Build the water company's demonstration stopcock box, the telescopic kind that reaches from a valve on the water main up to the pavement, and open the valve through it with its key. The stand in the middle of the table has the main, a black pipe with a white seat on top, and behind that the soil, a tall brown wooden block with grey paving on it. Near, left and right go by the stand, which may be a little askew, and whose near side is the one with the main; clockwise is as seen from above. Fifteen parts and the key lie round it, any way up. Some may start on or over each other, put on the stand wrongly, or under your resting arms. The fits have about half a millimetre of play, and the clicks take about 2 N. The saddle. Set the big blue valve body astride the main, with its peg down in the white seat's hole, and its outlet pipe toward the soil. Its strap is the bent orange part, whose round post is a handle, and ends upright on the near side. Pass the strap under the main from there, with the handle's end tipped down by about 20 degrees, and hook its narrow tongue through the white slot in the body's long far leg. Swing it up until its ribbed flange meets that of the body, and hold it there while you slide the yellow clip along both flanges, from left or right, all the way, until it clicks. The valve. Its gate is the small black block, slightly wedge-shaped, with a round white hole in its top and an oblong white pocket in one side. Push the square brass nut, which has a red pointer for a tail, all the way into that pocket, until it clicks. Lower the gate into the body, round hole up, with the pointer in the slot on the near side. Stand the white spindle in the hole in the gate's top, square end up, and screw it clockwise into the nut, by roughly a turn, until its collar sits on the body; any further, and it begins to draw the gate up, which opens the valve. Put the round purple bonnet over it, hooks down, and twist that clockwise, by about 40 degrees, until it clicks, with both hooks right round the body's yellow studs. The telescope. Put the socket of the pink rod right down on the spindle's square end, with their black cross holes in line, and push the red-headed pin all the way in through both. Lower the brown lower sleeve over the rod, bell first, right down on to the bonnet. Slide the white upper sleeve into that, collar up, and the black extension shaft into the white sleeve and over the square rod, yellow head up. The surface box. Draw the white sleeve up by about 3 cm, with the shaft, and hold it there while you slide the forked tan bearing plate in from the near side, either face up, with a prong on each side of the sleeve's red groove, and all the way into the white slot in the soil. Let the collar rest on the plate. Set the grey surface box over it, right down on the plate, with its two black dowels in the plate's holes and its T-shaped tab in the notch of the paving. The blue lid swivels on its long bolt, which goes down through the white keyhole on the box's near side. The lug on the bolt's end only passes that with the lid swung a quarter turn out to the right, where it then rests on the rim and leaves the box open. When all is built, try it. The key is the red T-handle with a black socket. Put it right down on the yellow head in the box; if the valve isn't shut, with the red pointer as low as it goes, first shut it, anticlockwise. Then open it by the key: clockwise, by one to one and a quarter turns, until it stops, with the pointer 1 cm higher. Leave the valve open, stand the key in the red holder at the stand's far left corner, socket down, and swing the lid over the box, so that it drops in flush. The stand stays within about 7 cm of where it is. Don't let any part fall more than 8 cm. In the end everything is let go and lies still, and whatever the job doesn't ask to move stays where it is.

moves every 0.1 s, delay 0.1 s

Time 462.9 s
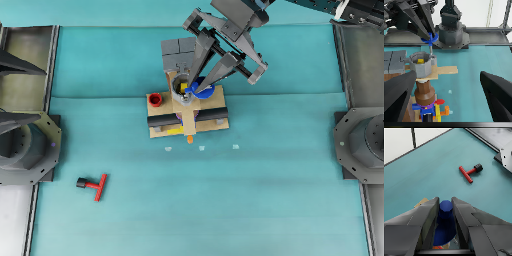C575 R497618299438544436426494567010 L445595289599513499499500400061

R499497498
R498494498
R499493498
R499493498
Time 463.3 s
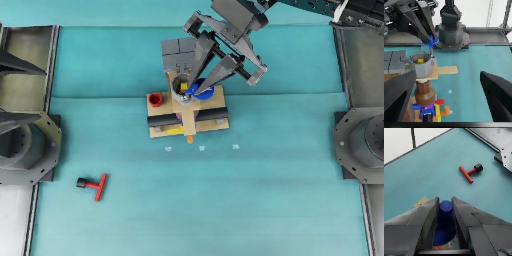C575 R497619299437544435426494568010 L445595289599513499499500400061

R499494498
R499495497
R500496498
R500497499
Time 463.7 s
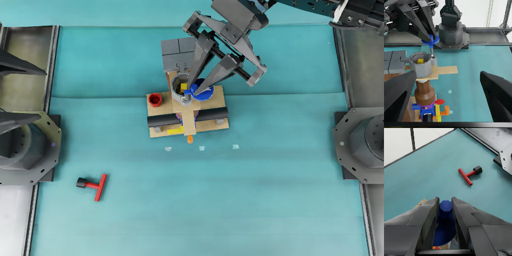C575 R497618298437543435426494567010 L445595289599513499499500400061

R500497500
R501497501
R500497499
R500498500
hold
hold
R500497500
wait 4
R500499498500501501491
R500499496501502503491
R499502498500503502491
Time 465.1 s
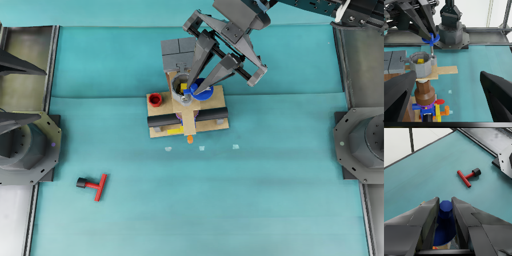C575 R497617298436542436427492568010 L445595289599513499499500400061

R500508501
R500510504
R501509504
R500508503
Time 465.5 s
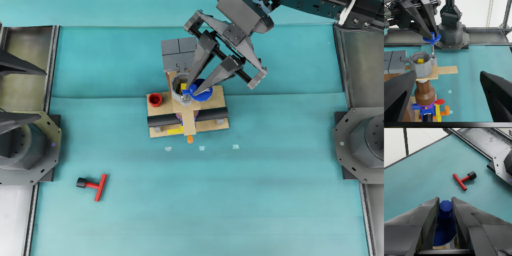C575 R496616297434540437428490569010 L445595289599513499499500400061

R500508504
R500507503
R500508503499501497491
R501508503
R500508503
R500507503
R500505503
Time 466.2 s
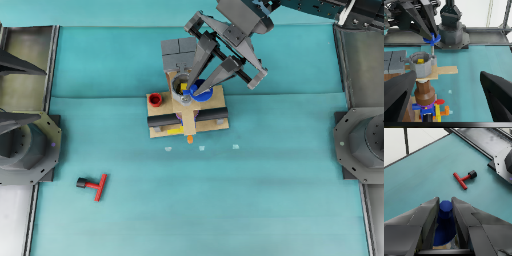C575 R497617298434541437428490569010 L445595289599513499499500400061

R499503500
R499502500
hold
hold
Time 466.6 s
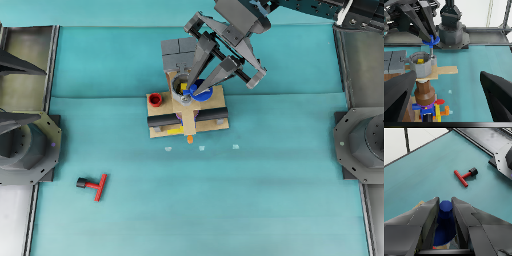C575 R497618298434541437428492569010 L445595289599513499499500400061

hold
R501501500
R502501499
R501502499
R500502500
R500502500
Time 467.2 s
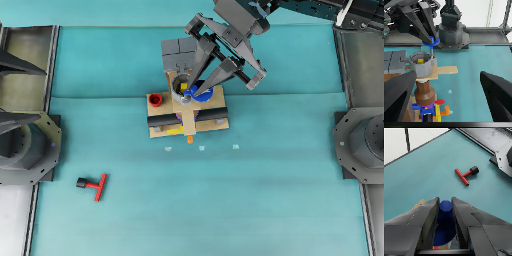C575 R497619298434542437429493570010 L445595289599513499499500400061

R501503500
R500503500
R500503499
R500503499
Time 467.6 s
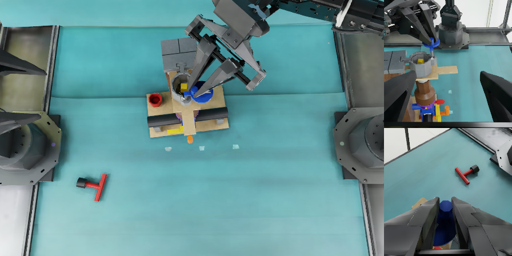C575 R497621298434542437429493570010 L445595289599513499499500400061

R499503499501499500491
R499502498
R499502495501497500491
R499505496
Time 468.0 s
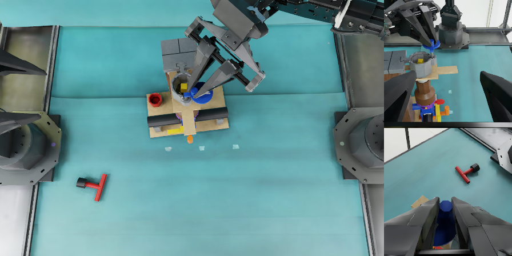C575 R497622298435542437429493570010 L445595289599513499499500400061

R499506496
R499504497
R500506497
R500506497
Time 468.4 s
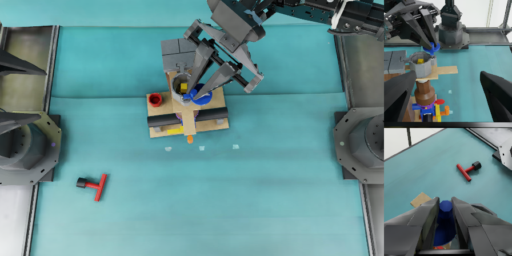C575 R497624298436543437428493569010 L445595289599513499499500400061

R500506497
R500503497
R500502499500500501491
R500502502
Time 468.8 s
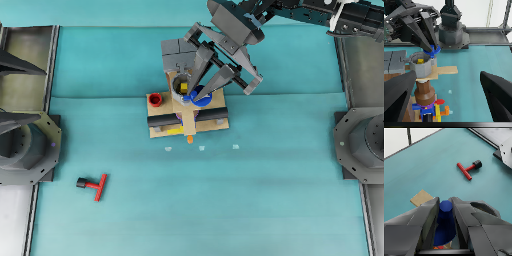C575 R497625298436543437428493569010 L445595289599513499499500400061

R500501502
hold
hold
hold
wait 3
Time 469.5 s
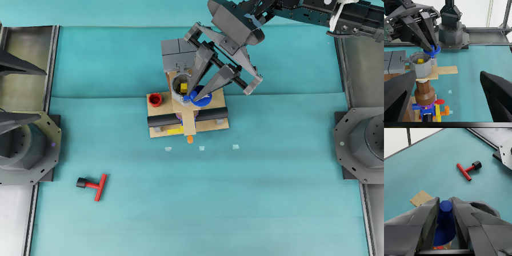C575 R497625298435542436428492568010 L445595289599513499499500400061

hold
R500501500500501500519 L499513497500501508489
R500501500500501500519 L498526492501502515489
R509495508500500500514 L498544486503503526484
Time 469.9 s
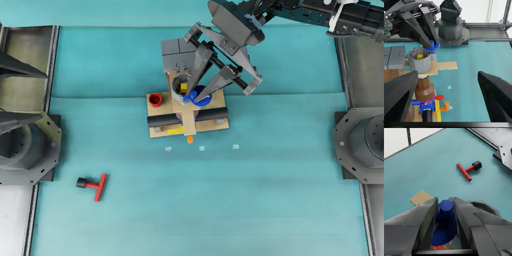C575 R497626298435542437428492569019 L444598288598519499499500400054

R517487516 L497555481506504533489
R532480518502506496500 L495562481508504537485
R542471516505512493500 L494563484508503539490
R548468501508521491512 L493564485507502539494
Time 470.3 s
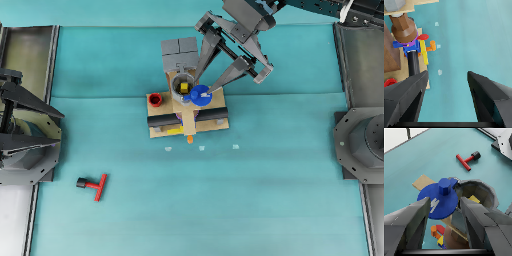C575 R503623304434546440431495572027 L443619281582557495492503400035

R549471491511527490512 L492565482506503540500
R549473484510530495517 L491564480506505540500
R547474480509530500511 L491563479505505540500
R547475482506528507517 L491562480505504539500
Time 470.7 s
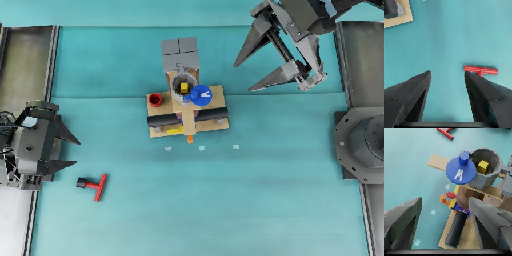C575 R521614302425558469458495591046 L440643274544590499487505401031

R546475483504525512512 L491561480505504539500
R545475484500521518506 L491560480505504539500
R544475483497517522500 L491559479504504539500
R541477485494512524500 L492552481503503535500
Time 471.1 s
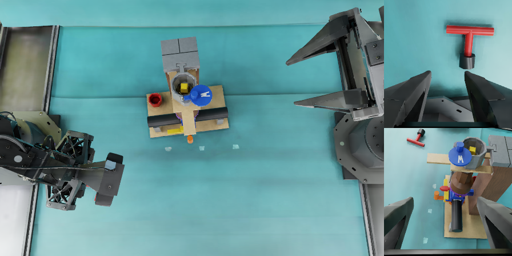C575 R538604295412547496490490599060 L437667267495600505480504402031

R538478485492507525500 L493545484503503530500
R529483488493503521500 L493533490502502519500
R521487491494500517500 L492524494501501511500
R509494495496500509500 L495510498500501504500
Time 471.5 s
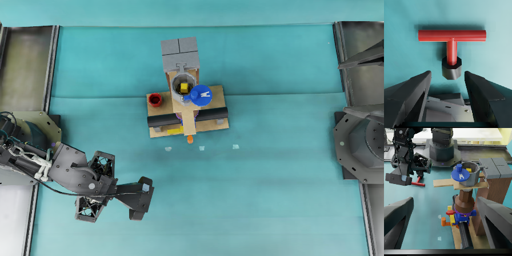C575 R552596290402520501501498600060 L434684263462592509477500403031

R502498499498500504500 L498501499
R497500500 L498496500
R496500500 L498496500
R496501500 L499495500
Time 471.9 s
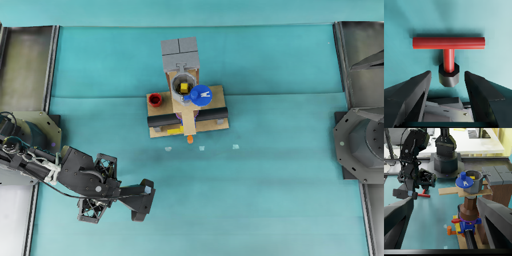C575 R554595289401514500500501600060 L434686262460591510476500403031

R496502501 L498495500
R496502501 L499495500
R496502501 L499496500
R498500500 L500497500
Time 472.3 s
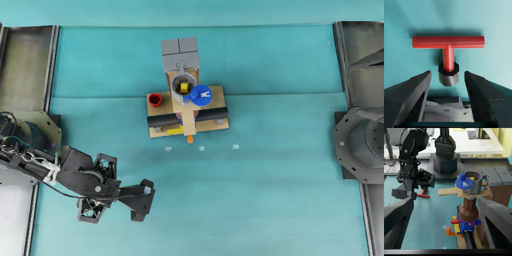C575 R554595289401514500500501600060 L434686262460591509476500403031

hold
hold
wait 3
L498503501
L495505501
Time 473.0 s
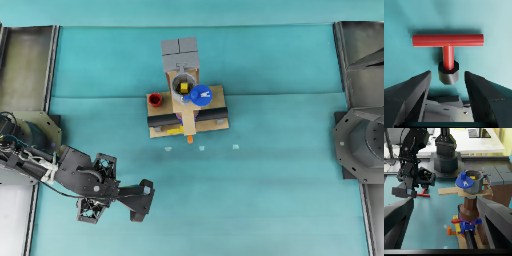C575 R553596289401514500500501600060 L434685262460591509476499403031

L495506501
L496506501
L497507501
L497507501
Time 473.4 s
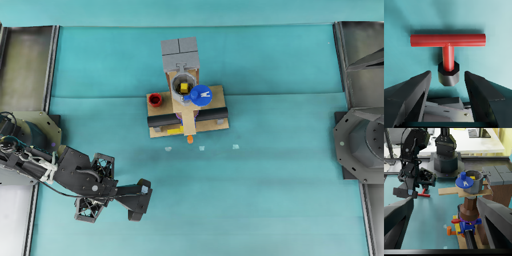C575 R553596289401514500500501600060 L432687263460591509476499403031

L497508501
L496508501
L496510501
L496510501
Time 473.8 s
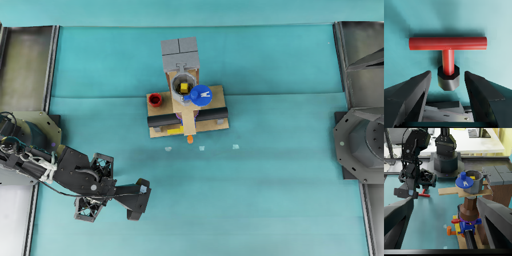C575 R553596289401514500500501600060 L431689263461592509476499403031

L496510501
L495511502
L495510502
L495510501
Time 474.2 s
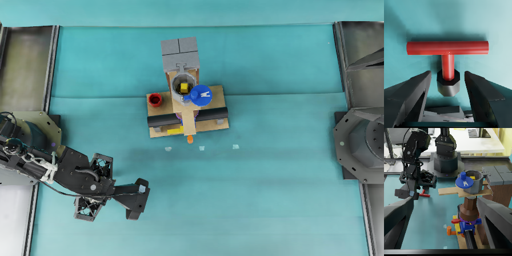C575 R553596289401514500500501600060 L430691263462592509476499403031

L495511501
L496511501
L496510502
L497509501
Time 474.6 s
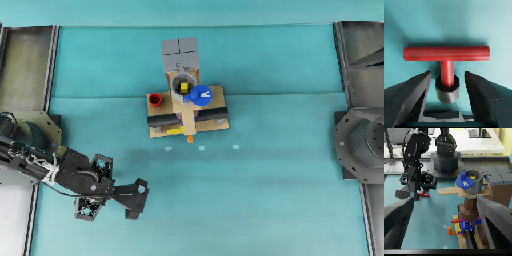C575 R553596289401514500500501600060 L430693263462592509476499403031

L497508501
L497508501
L498507501
L497507501
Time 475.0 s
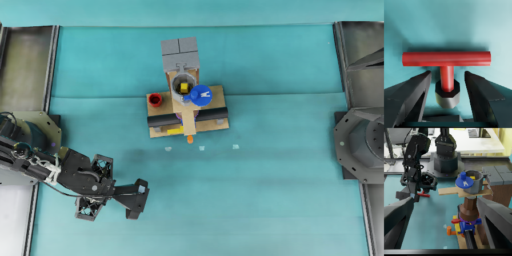C575 R553596289401514500500501600060 L430694263462592509476499403031

L497508502
L498508502
L500500500500500500500
L500500500
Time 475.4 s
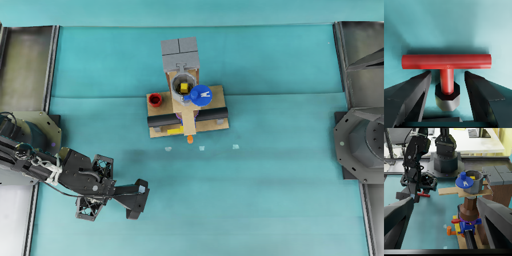C575 R553596289401514500500501600060 L430695263462592509476499403031

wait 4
L500500500500500500469
L500500500500500500469
L500500500500500500483
L500500501500500500490
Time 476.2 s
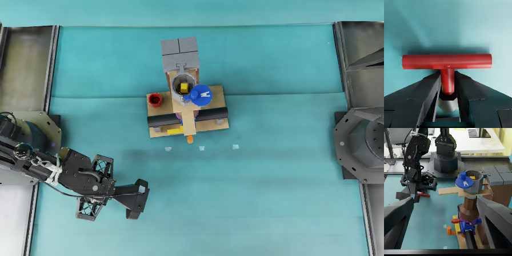C575 R553596289401514500500501600060 L430695263462592509476499403010

L500500501500500500490
L499500500500500500490
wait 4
L502486499498499498490
L504471499495499495490
L514457498485496485490
L525449497477493475490
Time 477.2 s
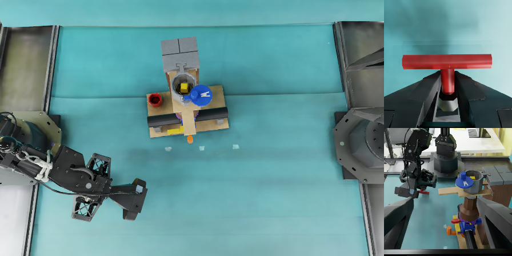C575 R553596289401514500500501600060 L430689262466594504475495403010

L533444501474491468490
L536442503475491466490
L539440506478492464491
L543438508480492462490
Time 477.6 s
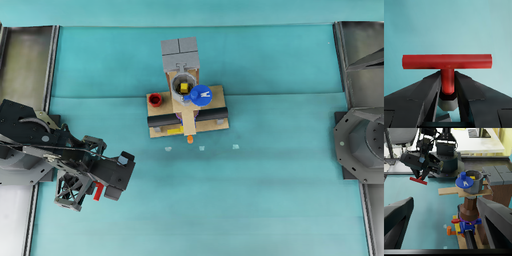C575 R553596289401514500500501600060 L441669262504596473476475406010

L545437514484492461490
L547437518487493461490
L549439524491492462491
L551440528494490464490
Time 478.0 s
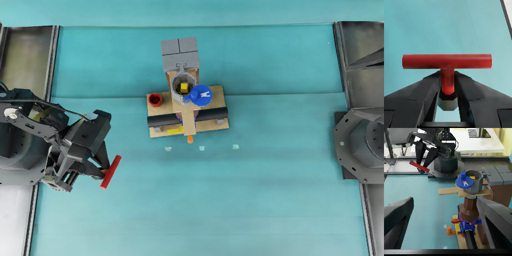C575 R553596289401514500500501600060 L456647267548577458468471410010

L553441535498489467490
L555441540500488468490
L556447547502486472490
L555452552503484475490
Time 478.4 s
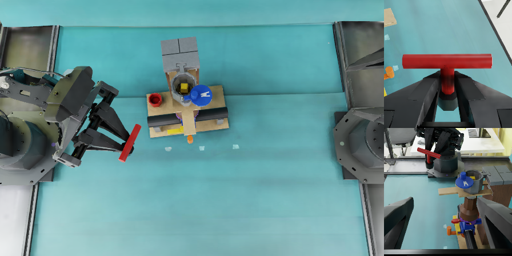C575 R553596289401514500500501600060 L472629278578551464467484407010

L553459556505483479490
L552465560506482481491
L544477555505484486490
L536487549504486491490
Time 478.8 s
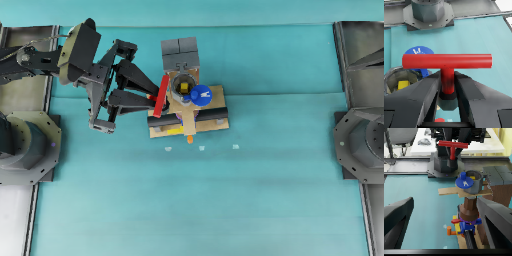C575 R553595289401514500500501600060 L488617295593531483482499402010

L522500532501491495490
L513508517499495497490
L507510508498497499490
L505513506498498500490
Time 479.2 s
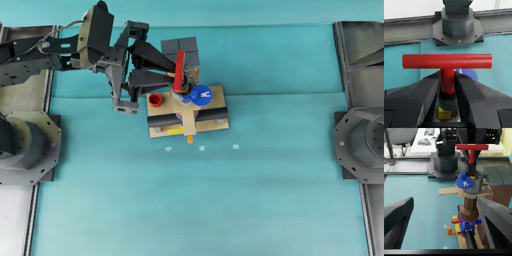C575 R553595289401514500500501600060 L495616304597525492491504401010

L504510505
L504507504
L504504504
L504504504
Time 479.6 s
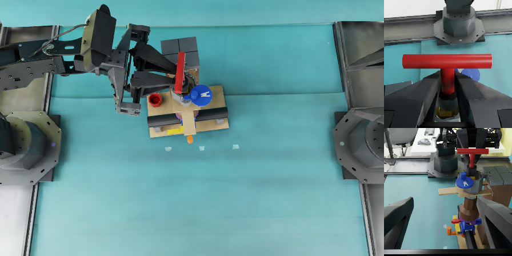C575 R553595289401514500500501600060 L495618305597524492491503400010

L503503503
L503503503
L503502503
L502501503
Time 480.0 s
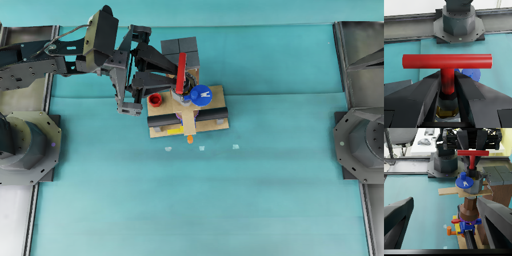C575 R553595289401514500500501600060 L495619305596525492491503400010

L501498502
L501498501
L501498501
L500498501
L501498501
L500498500
L500498500
hold
hold
L500498500
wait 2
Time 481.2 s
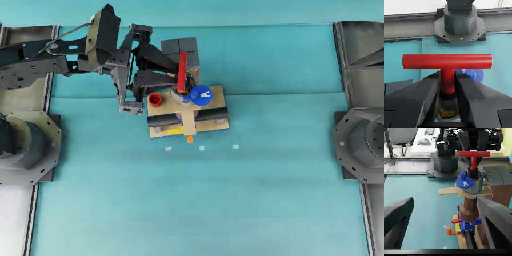C575 R553595289401514500500501600060 L496620305597525493492502400010

hold
L500501501
L500503500
L500504500
L500506500
L500507500
L500509499
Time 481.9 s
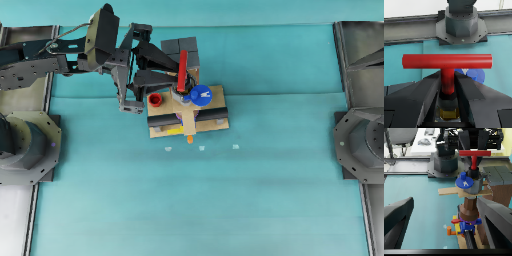C575 R553595289401514500500501600060 L496619306597524493492504400010

L500510498
L500511495
L499515496498501503490
L499516495498501503490
